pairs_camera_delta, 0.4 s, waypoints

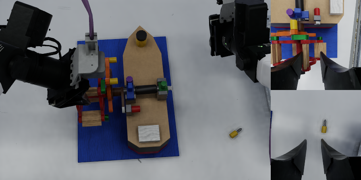R 212 -131 901, -18 -42 89, 97 -22 9, 29. L -102 7 729, 74 24 63, 6 91 -42, 32. Camera 860, 1 -37 -93

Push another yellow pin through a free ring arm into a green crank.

R: position x=+26 y=-2 z=+14 rotation rx=-2.7 ry=+2.7 rz=+7.0 grip=+1 | L: position x=+6 y=-11 z=-9 rotation rx=+3.3 ry=+1.0 rz=-1.5 grip=+1
